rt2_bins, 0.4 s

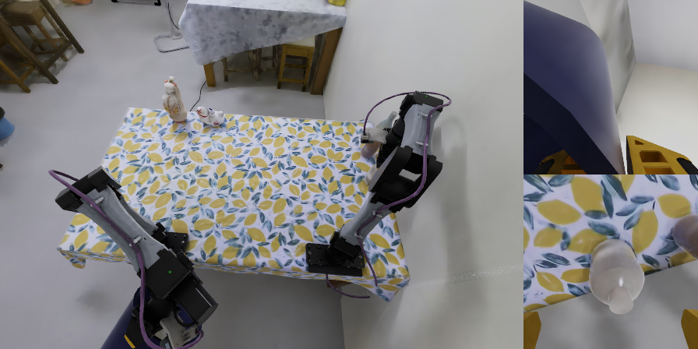R 321 -457 185, 6 -4 -100, 95 -30 7, 90. L -263 214 192, -73 53 -43, -37 21 90, 11. Camera -191 -48 842, 51 2 -86, 7 -100 2

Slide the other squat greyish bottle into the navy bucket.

0 137 117 111 126 126 128 7 128 128 128 127 128 128 255
